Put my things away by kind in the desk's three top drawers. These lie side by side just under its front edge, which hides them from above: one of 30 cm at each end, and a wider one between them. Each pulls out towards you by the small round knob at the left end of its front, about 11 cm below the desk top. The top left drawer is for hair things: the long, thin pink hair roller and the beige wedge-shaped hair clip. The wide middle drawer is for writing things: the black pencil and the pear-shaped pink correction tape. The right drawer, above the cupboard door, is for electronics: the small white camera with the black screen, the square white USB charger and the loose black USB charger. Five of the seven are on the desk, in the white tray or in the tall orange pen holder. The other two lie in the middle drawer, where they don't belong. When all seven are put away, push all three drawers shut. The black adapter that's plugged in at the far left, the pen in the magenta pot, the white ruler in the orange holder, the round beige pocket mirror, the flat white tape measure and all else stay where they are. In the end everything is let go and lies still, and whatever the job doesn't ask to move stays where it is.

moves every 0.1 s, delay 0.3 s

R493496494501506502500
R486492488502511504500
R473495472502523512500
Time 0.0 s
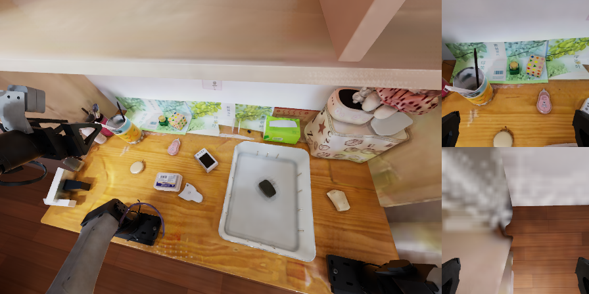C561 R670566278510588547598500479090 L412562307513552584598503483090

R463495459502533516500
R450501442500545518460
R442507434499551519460
R437512433495550512473
R437514436492547506494
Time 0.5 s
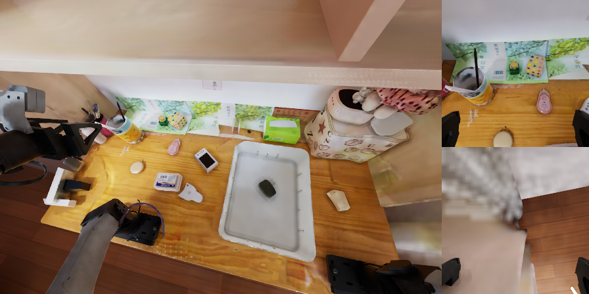C561 R662568269508589545590512459081 L412562307513552584598503483090

R435516450487532496500
R435517461484519489500
R434518477486499485500
R434519488489484483500
R439520495494471486500
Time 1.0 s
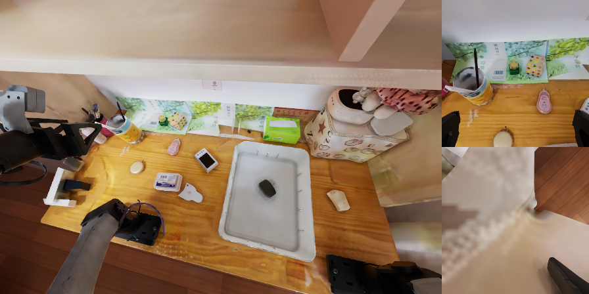C561 R635574245520594529556514418045 L412562307513552584598503483090

R443521497497462489500
R450521498499457492500 L499510493494496496500
R453520499501452493500 L498519486489492492500
R454518499503449495500 L492532475481483485500
R455517498503447497500 L487541467476475481500
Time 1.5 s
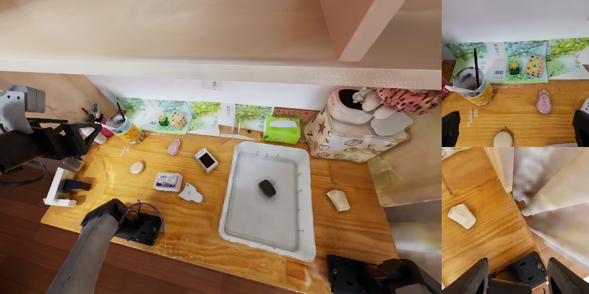C561 R607581243528590533582495444045 L412562307513552584599503483090

R454517496502443500500 L482549461471467477460
R453516494500441501500 L481553457469462473460
R454516490496440502500 L480553455469459471473
R456516486492440501500 L480551455469458471494
R458515482490440499500 L484548455471459471500
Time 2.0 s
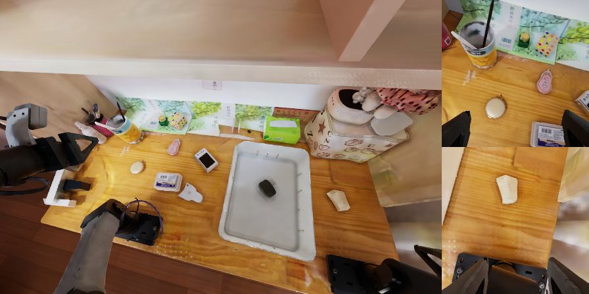C561 R589589243504589546599491511045 L405574298502568573598485512062

R461514479488442497500 L486545455473459471500
R467513482489450494500 L487542454475458471500
R471512487492458493500 L488539454476457470500
R471513485494454492500 L488538453478456471500
R470513481496449492500 L487537452480455472500
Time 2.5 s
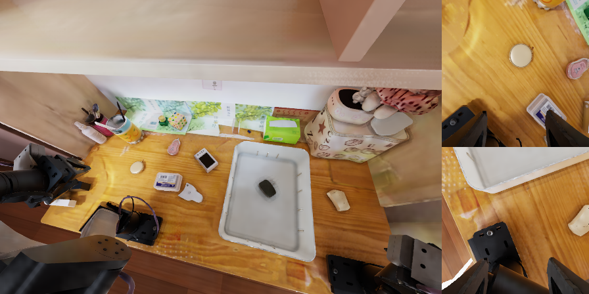C561 R570595235471594520550497587045 L394592282497590543565470569046

R471515479499447492500 L490536451483453474500
R472516477500445492500 L491534451484452476500
R472520475503445492500 L496532453487451477500
R472522476505445491500 L500529456489449478500
R470530474510447490500 L504528458490447478500
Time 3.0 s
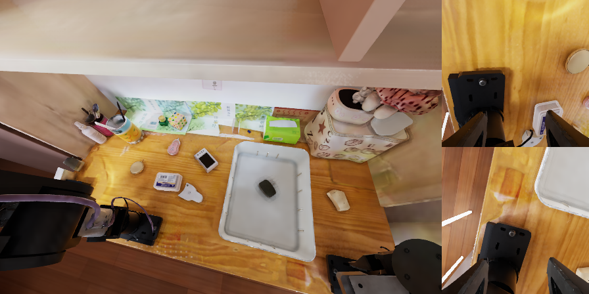C561 R559601227481598494485503599045 L387608263513597522501478597046

R468536474514450489500 L507527460492446479500
R464542472521455491500 L510527461493446480500
R461546473525460493500 L512528461493446481500
R461548474530468499500 L516533459495449481500
R460549476532474504500 L519538456497451481500
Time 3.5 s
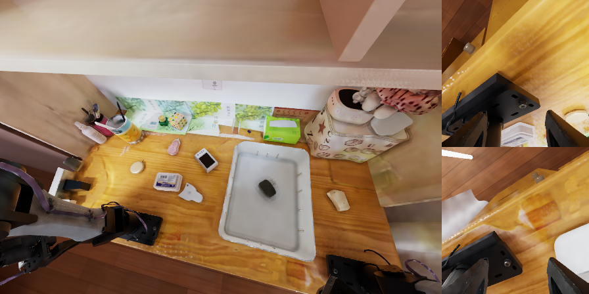C561 R549613214506600496423507563045 L385621245523594525433496575046

R463551481535484511500 L527547461502466481500
R467552486536492516500 L532554467506480482500
R473551496534500522500 L534554480510493484500
R478549502532504526500 L534552489512500486500
R484540508526506525500 L532541500512501487500
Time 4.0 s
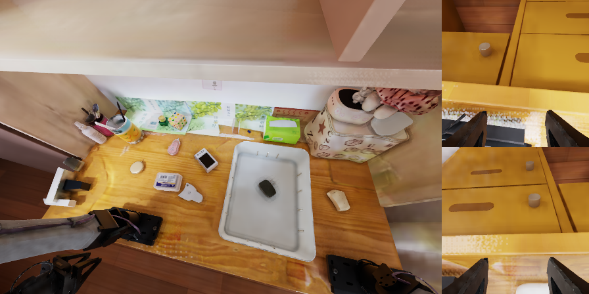C561 R539636202509592538403500525045 L392637229524589540404517521046

R488532509522506523500 L529532506511499488500
R493519509515504516500 L524517510509497490500
R497511508511501510500 L519507512509497492500
R498502507508500505500 L514498510507499494500
R499497506506499503500 L510494510507500494500
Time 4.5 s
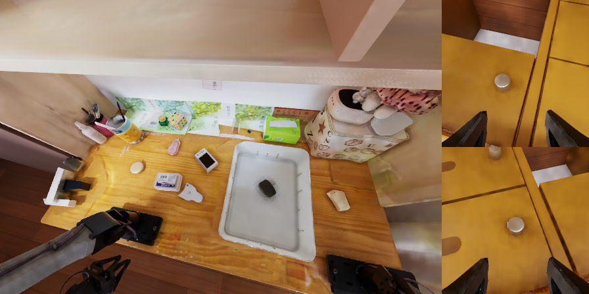C561 R536657202493573568406472521045 L403657226534578553406530516046

R502495508506499501500 L511491513507501494500
R505494511507499499500 L513489518509501494500
R506494511507499498500 L513489519509500494500
R506494511507498498500 L512489518509500494500
R506494511507498498500 L511489515508500494500
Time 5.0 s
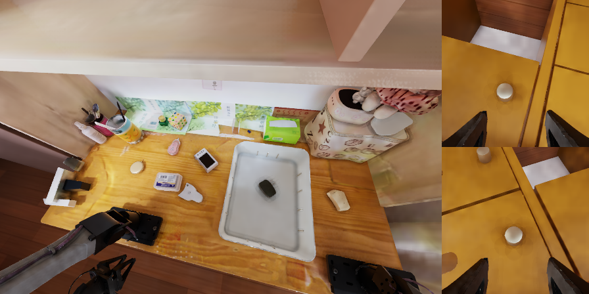C561 R535660203490570571409465521045 L405660226534577555406531515046

R506494511507498498500 L511489514508500494500
R505495510506499498500 L510489514508500494500
R504495509506499498500 L510489514508500494500
R504494509506499498500 L511489514508500494500
R504495509506499499500 L511489514508500494500
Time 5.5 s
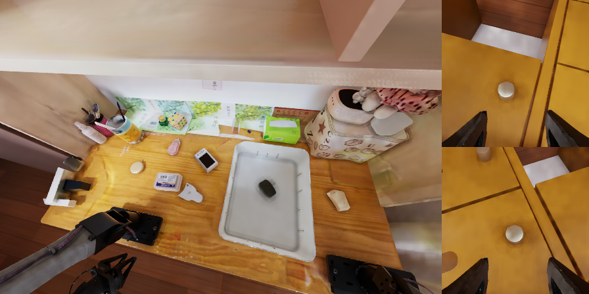C561 R535660203490569571409465521045 L406660227534576555406531515046

R504495509506499498500 L510489514508500494500
R504495509506499498500 L510489514508500494500
R504494509506498498500 L510489514508500494500
R504494509506498498500 L511489514508500494500
R504495509506499498500 L511489514508500494500
R504495509506498498500 L510489514508500495500
R504495509506498498500 L509489513507500495500
R504495509506499498500 L509489513507500495500
R500502512505497499500 L511498514506500496500
R496509514504496501500 L512506515504501497500
R497518525505496500500 L518516524504501497500
R498524534506497499500 L521523530504501497500
R500521535506498497500 L521519530505501496500
R501515530506498497500 L518514525505501497500
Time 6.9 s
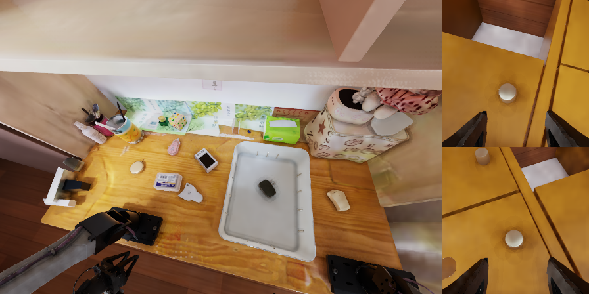C561 R535662204488570571409464520045 L407662229535575556407532516046

R501507522506498497500 L514506519505501497500
R503503519506498497500 L512500517506500497500
R505499516506498497495 L510496515506500497495
R505497513506498496495 L509493513506501497495
R504496511506498497500 L508492511506501497500
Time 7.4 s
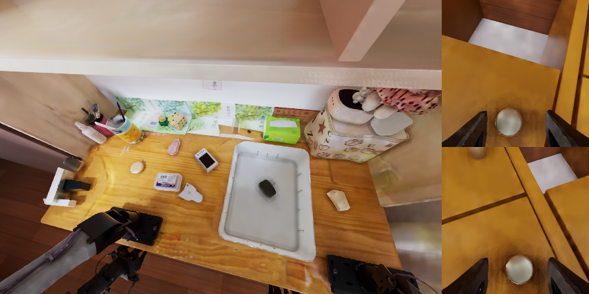C561 R535670213490569572409465520045 L412670237537573558407534516046

R504496510506498497500 L508492511506501497500
R504496510506498497500 L508491511506501497500
R504496510506498497500 L508491511506501497500
R504495510506498497460 L508491512506501497460
R504495510506498497460 L508491512506501497460
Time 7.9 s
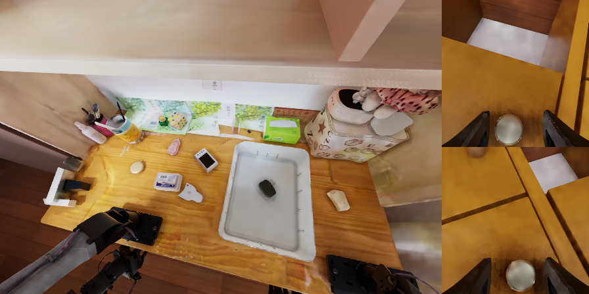C561 R535670215490568572409465520041 L413671238536573558407534516042

R506495510506499496480 L504492512506499498480
R507496510505499496479 L503492512506499499480
R506496510505499496479 L503492512506499499480
R505496508504499497490 L502494509505499499490
R503496507504499498490 L501496507503499500490
R503496507504499497490 L501496507503499500490
R503496507504499497490 L501496507503499500490
R503496507504499497490 L501496507503499500490
R503496507504499498490 L501496507503499500490
R503496507504499498490 L501496507503499500490
R503496507504499497490 L501496507503499500490
R503496507504499497490 L501496507503499500490
R503496507504499498490 L501496507503499500490
R503496507504499498490 L501496507503499500490
R503496507504499498490 L501496506503499500490
R503496507504499497490 L501496506503499500490
R503496507504499497490 L501496507503499500490
R503496507503499498490 L501496506503499500490
R504493502505501496490 L501492500505500499490
R506490497506502495490 L501488494508500498490
R504489481507503494490 L498486478509500498490
R502488467507503494490 L496483464510501497490
R499488455506503495490 L494484452508502497490
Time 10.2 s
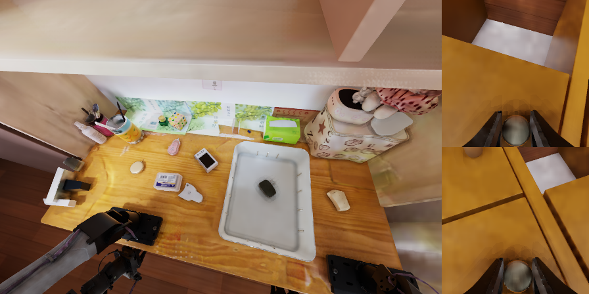C561 R535670215489567573409464519022 L414670237539572557408536518022

R497488451505502496490 L492484448507502497490
R496489453504501497490 L493485450507502497490
R496489455504501497490 L493486452507501498490
R495491458504501498490 L493486455506501498490
R494492459503500498490 L493487457506501498490
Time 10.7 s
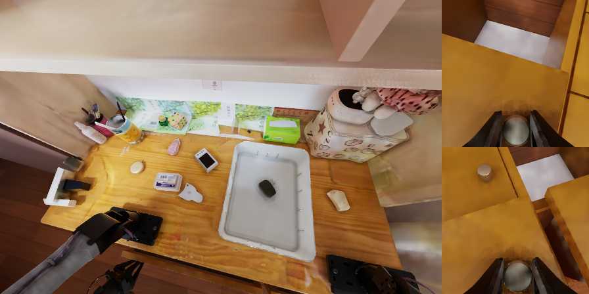C561 R532670199491566575408466519022 L411670221538571560408535517022

R494493467503500499490 L493488458506501498490
R495495473502499499490 L493488459506501498490
R495495479 L493489461505501498490
R495496481 L493489462504502498490
R495497484501499500490 L494491464503502499490
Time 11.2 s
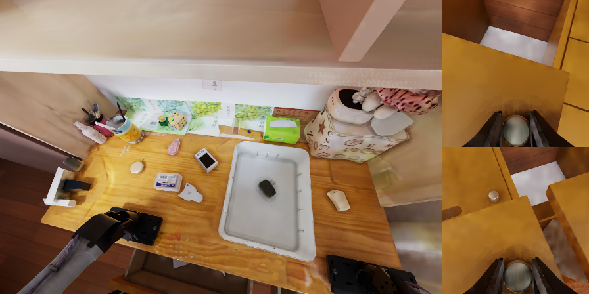C561 R528670181491565575408466519022 L407670201538569561408535517022

R495498485500498501490 L494492465
R496499489 L494493470501502500490
R495498491 L495495474500502500490
R496501492 L496495480
R497503493498498502490 L496495481
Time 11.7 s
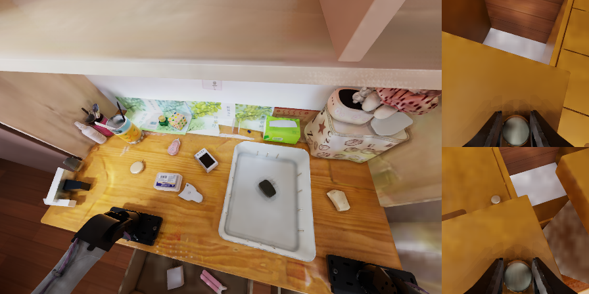C561 R527670175492564576408466519022 L404670187538568562408535518022

R497503493498498502490 L496496482
R497502493498498502490 L496496482
R496502493498498502490 L496498484498502500490
R497502493498498502490 L496499485497502501490
R497502493498498502490 L497499488497502501490
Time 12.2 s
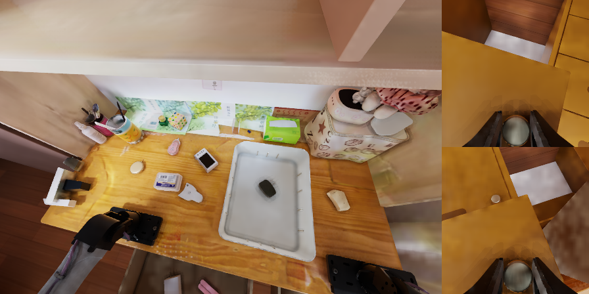C561 R527670175492564576408467519022 L403670180538568563408535517022

R497502493498498502490 L497499489497502501490
R496502493498498502490 L497502491497502501490
R497502493498498502490 L498504492497502501490
R497502494498499502490 L498504492497502501490
R497502493498499502490 L498504492497502501490
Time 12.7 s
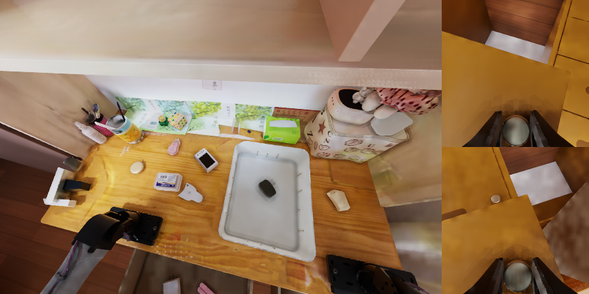C561 R527670175492564576408467519022 L403670179538568563408535517022

R497502493498498502490 L498504492497502501490
R497502493498498502490 L498504492497502501490
R496502493498499502490 L498504492497502501490
R497502494498499502490 L498504492497502501490
R497502493498499502490 L498504493497502501490
R497502493498499502490 L499504493497501501490
R497502493498499502490 L499504494497501501490
R496502493498499502490 L499504494497501501490
R497502493498499502490 L499504494497501501490
R497502494498499502490 L499504494497501501490
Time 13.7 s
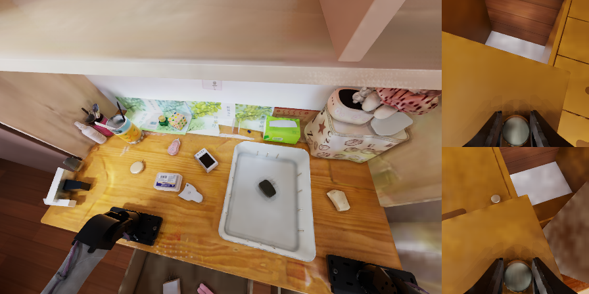C561 R527670175492564576408467518022 L403670178538568563408535518022

R497502494498499502490 L499504494497501501490
R497502494498499502490 L499504494497501501490
R497502493498499502490 L499504494497501501490
R497502494498499502490 L499504494497501501490
R497502494498499502490 L499504494497501501490
R497502494498499502517 L499503494
R497502494498499502517 L499504495
R497502494498499502515 L498503495
L498503495
R503497507504500498500 L499503495
R503496508504500498500 L499503495
R500485498500499499500 L499503495
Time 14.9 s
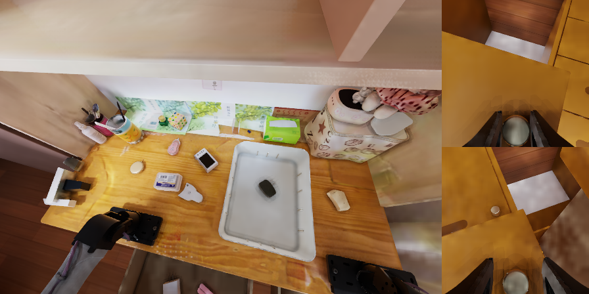C561 R526672172488568573409464519037 L403670178538568563408535518022

R496474488497499500500 L498504495
R495470484490496501500 L499504495
R495466480483494503500 L499503495
R499458485480493503500 L499503495
R502456489479492503500 L498503495
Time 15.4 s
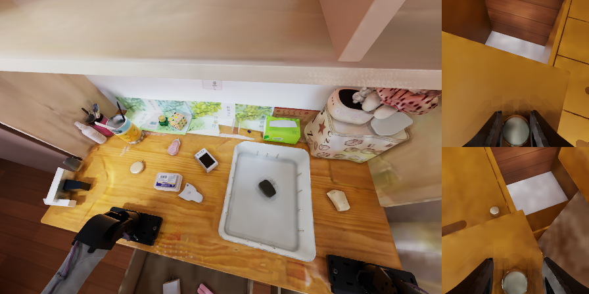C561 R525671171487568572409464518037 L403670178538568563408535518022

R506450494478492502500 L498503495
R508445498477491501500 L499503495
R506438508478493501500 L499503495
R503434517480495501500 L499503496
R488437538488505501500 L498503496
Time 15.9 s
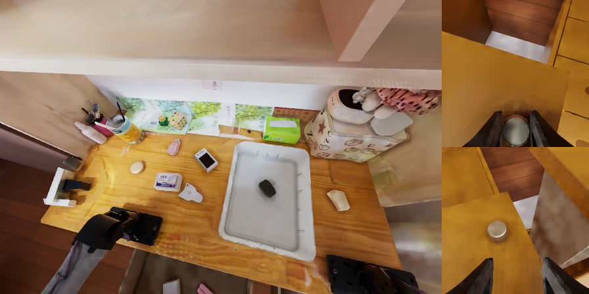C561 R526654169478580555409463517037 L403670178538568562408535518022

R474442558495515500500 L499503495
R464456571501524499540 L499503496
R462464576503527498540 L499503496
R460471573503529500534 L499503496498501501517
R460476573502530502513 L499503495498501501517
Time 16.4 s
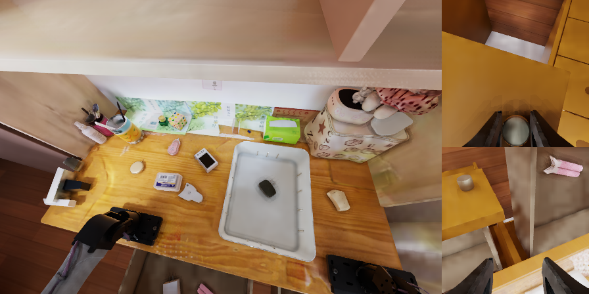C561 R521630181475588541412462529047 L403670178538568562408535518022

R460480573499534505507 L497493486495501501515
R462483573497537507500 L499476489497500499500
R463483573493543513500 L500469492494502499500
R463483571490548517500 L500466491489504500500
R468486568487551520500 L493459492486510505500
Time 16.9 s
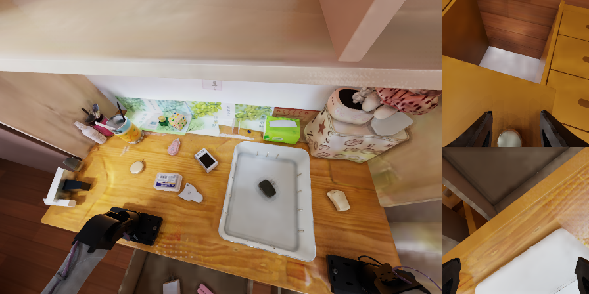C561 R501619211491587548434459563089 L401673171536576554407532516037

R472490563484553522500 L484454489483516509500
R477494565483551522500 L460457502487528517500
R479495568482550522500 L439463517493538523500
R479497575484544522500 L426474544502532526508
R480497580485540522500 L421482564509522526508
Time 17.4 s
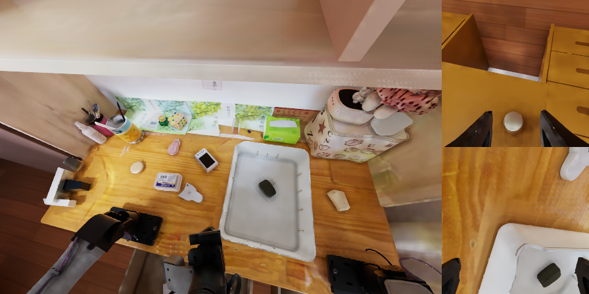C561 R486612243498591541495459591089 L397665167532587537406526522037

R480499583488533524500 L429488579515505524505
R477499586490529526500 L437490585519493521500
R478503584492524526500 L441489588523485519500
R477506582495521526500 L442487588525480517500
R481513566497515521500 L444488590528478515500
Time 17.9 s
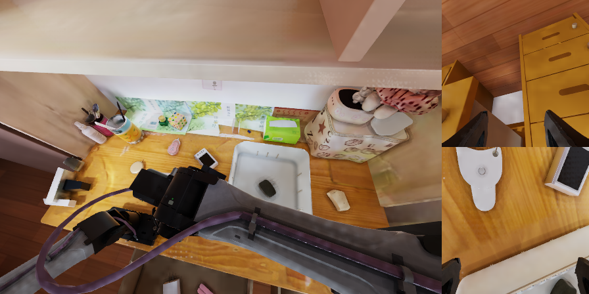C561 R480611278494595530552478582089 L367661183515595529417496555044

R483517553498511517500 L446488592530478513500
R487517532498506512500 L453490590532481510500
R491515520498504508500 L459492587532483507500
R492507509498502507500 L470493575529487503500
R492502506499501506500 L482496566526490499500
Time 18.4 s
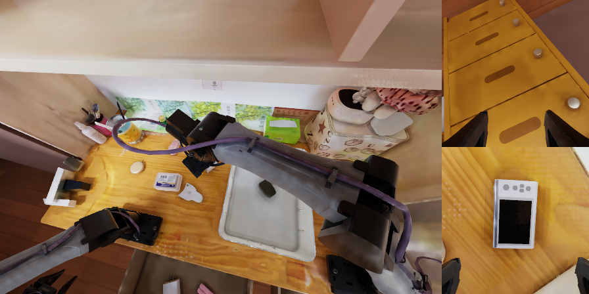C561 R479618307483594529574493566089 L345663215489584554415464539045

R493503503499501505500 L496497549521493495500
R495506502498501504500 L506496537516495493500
R496506501498501504500 L510495524512495491500
R496506501498501504500 L513495519510496490500
R496505502498501504500 L514495515509496490500
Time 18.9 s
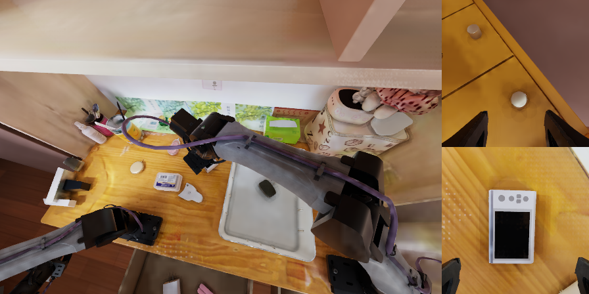C561 R478620309481594529575495566089 L332664238477568570419447524045

R495502503499501504500 L515496515509496490500
R495501503499501504500 L515496515509496490500
R495501503499501504500 L516496515509496490500
R495501503499501504500 L516496515509496489500
R495501503499501504500 L517496515509496489500
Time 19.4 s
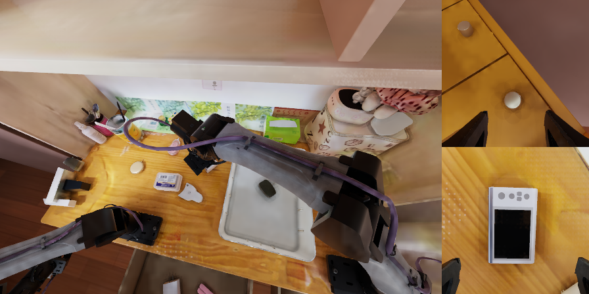C561 R478621309481594528575495566089 L331664240475566571419446522045

R495501503499501504500 L516496515508497489500
R496501503499501504500 L516496515508497489500
R497501503499501503500 L516496514508497489500
R499502502 L516496514508497489500
R501502501 L516496514508497489500
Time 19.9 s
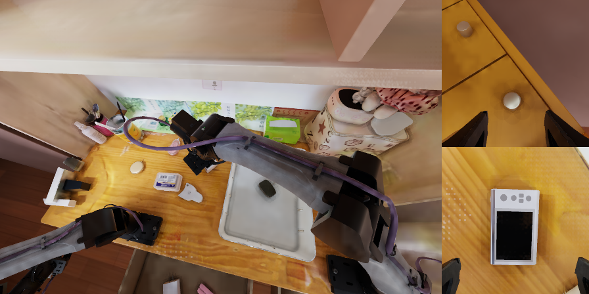C561 R477621309480594528575497566089 L331664240475566571419445522045

R501502501 L516496514508497489500
R501502501 L516496514508497490500
R501502501 L516496514508497490500
R501502501 L513496512507498492500
R501502501 L509496509505498494500
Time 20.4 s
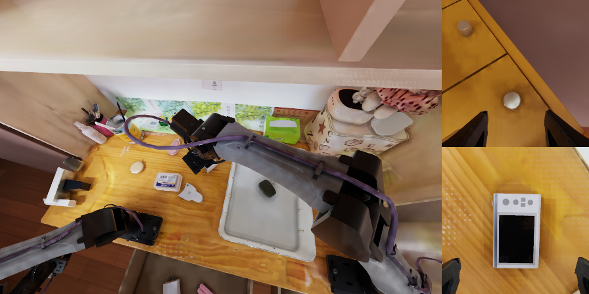C561 R476621309478594528576498565089 L331664240475565572418446521045

R501502501 L508496508505499494500
R501502501 L508497508505499494500
R501502501 L508496507504499495500
R501502501 L507496507504499495500
R501502501 L507496506504499496500
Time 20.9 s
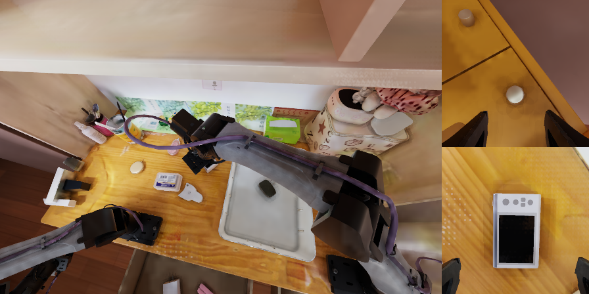C561 R476621309478594528576498565089 L333663242477564573416449518045

L506496506504499496500
L506496506504499496500
L507496506504499496500
L507496506504499496500
L507496506503499496500
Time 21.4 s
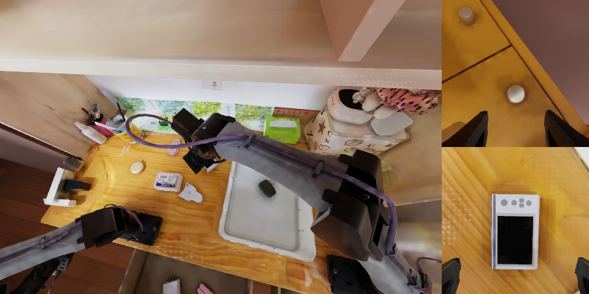C561 R477621310478594527576499565089 L334664242477564573416449518045

L507496506503499495500
L507496506503499496500
L506496506503499496500
L506496506503499496500
R496505503501501501500 L502500509503498497500
R492509506501501502500 L497504513502496497500
R489520508501502502500 L496510524503497497500
R488528509 L496514532503497497500
R489528508 L499513531503498496500
R490525507 L502511526503498496500
R493516506502500502500 L502507516503498497500
R495512505 L503505512503499497500
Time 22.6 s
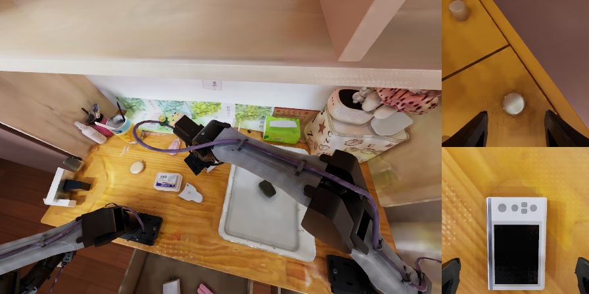C561 R475630311479594527577499564089 L333667249478564574415450518045

R497510503 L504503508503499497496
R498508502500500500500 L505501507503499496500
R499505502 L505499505503499497460
R498500502 L505498504503499497460
R497497502 L505498504502499497479
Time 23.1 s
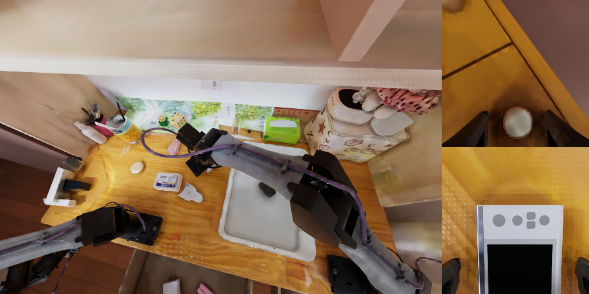C561 R474638312478594527577499564089 L333670255479563574415451518043

R498497502 L506499504502499496479
R498497503 L506499504502499496479
R498497502501500501460 L503499502501499497490
R498497502501500501460 L501499501501499498490
R498497502501500500460
R498497502501500500460 L501499502
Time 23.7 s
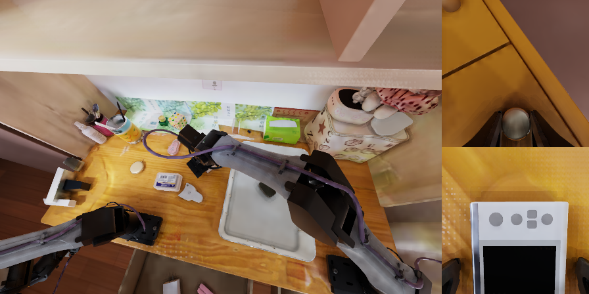C561 R474640312479594526577499564080 L332670255478563575415451517022

R498497502501500500460
R498497502501500500460
R498497502
R498497502
R498497502
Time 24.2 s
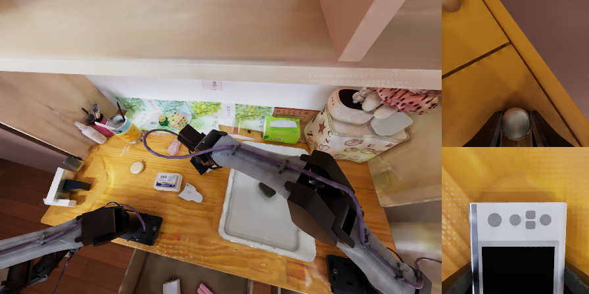C561 R474640312479594527577499564057 L332670255478563575415451517022

R499497501
R499497501
R499497501
R500497501
R500497501
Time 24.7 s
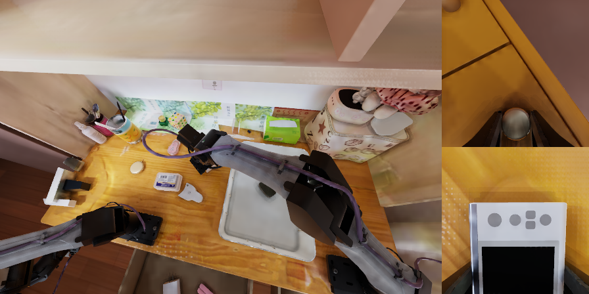C561 R473640312479594527577499564057 L332670255478563575415451517022

R500497501
R500497501
R500497501
R500497501
R503479498 L502498497501500498490
R506461496 L503496493502502496490
R512443491502502499490 L503495482502503496490
R515426488503504499490 L503494471502503496490
R521415471507507496490 L500493460501503499490
R526412457509509494490 L498493450
R530423437511510493490 L497492446500501501490
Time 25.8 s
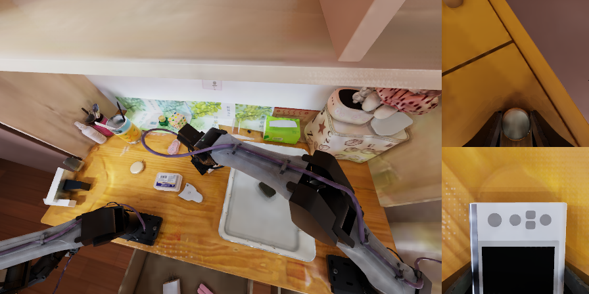C561 R476637311483595525577498563057 L332670254482562577413454517022

R532438424510509492490 L497492446
R538457421510509493490 L496492447
R541467425511510494490 L495493448
R546475428512509497490 L494494454500500502490
R545477429513507500490 L494494459
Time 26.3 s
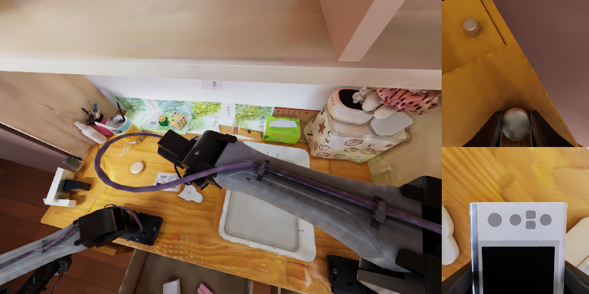C561 R485612290493594535581485557057 L329670238483561577412455517022

R545481429513502504490 L494495467499499503490
R543484429512499507490 L494496472499499503490
R542492429510493508490 L495496476499499504490
R540498430507490510490 L494496476499499504490
R542508430503485509490 L493497477498499505490
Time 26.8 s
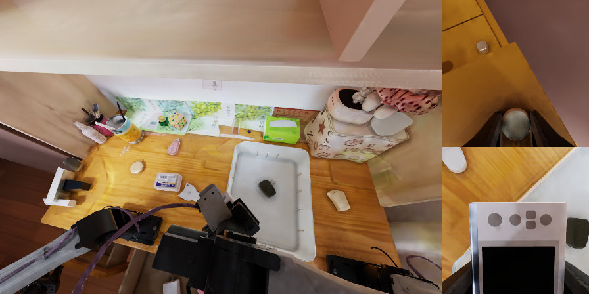C561 R501607257499590544579474555057 L326670223483561577412455517022

R544514430500481508490 L493498478498498505490
R544520430495479508490 L493498482498498505490
R544524430490478509490 L494498485498498505490
R543529429484477509490 L495500488498498505490
R543532426479476509490 L496502489498498506490
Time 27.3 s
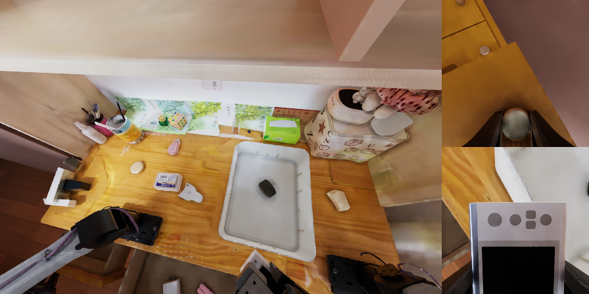C561 R519611224482588545564475573057 L325670218484561577412455517022

R541538430477477507490 L496502489498498506490
R539542435476477506490 L496502489498498505490
R528543457482484504490 L496502489498498505490
R517541475487490503490 L496502489498498505490
R505535488492496503490 L496502489498498506490
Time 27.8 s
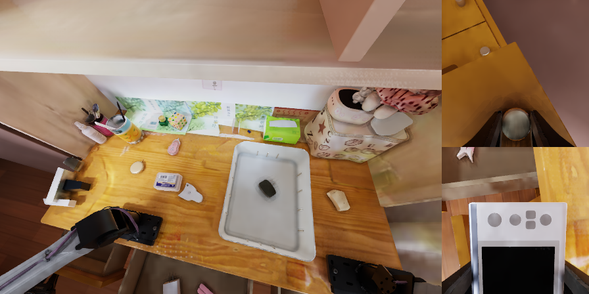C561 R538626196464591519531492595057 L325670218484561577412455517022

R500532496495499503490 L496502489498498506490
R499527498496499502490 L496502490498498505490
R499522499496499502490 L496502490498498505490
R498519498496499502490 L496502489498498505490
R499519500497499502490 L496502490498498505490
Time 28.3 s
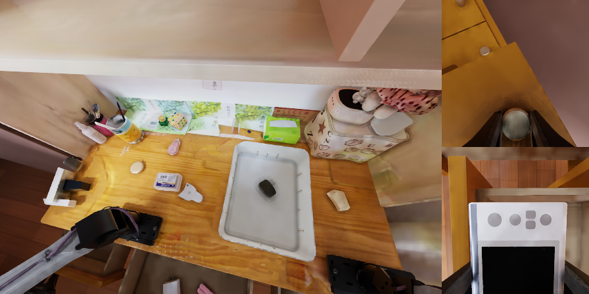C561 R546643192464593509520499598057 L325670218484561577412455517022

R499518501497499502490 L496502490498498505490
R499517502497499502490 L496502490498499505490
R498516501497499502490 L496502489498498505490
R498516501498499502490 L496502489498498505490
R499516501498499502490 L496502490498498505490
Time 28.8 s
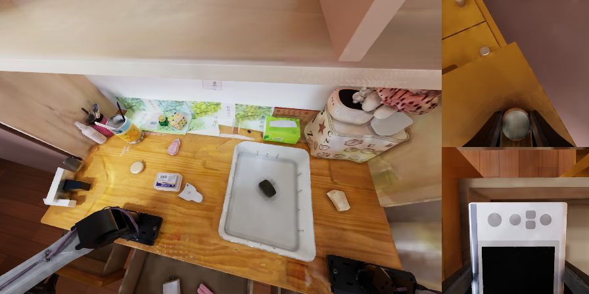C561 R547652193464593508520500598057 L325670218484561577412455517022

R499515502498499502490 L496502489498498505490
R499514502497499502490 L496502490498498505490
R498513501497499502490 L496502490498498505490
R499513501498498502490 L496502489498498505490
R499513501498498502490 L496502489498498505490
